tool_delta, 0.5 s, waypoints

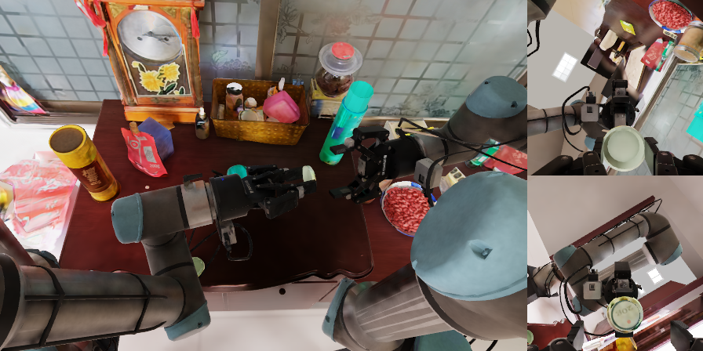R 164 518 317, -96 0 -29, -15 -86 48, 88. L 114 518 302, 96 0 29, -25 50 83, 46. Camera 959, 7 86 51, 100 -8 0

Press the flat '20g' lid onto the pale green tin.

R501500535500500500484 L500500500500500500460
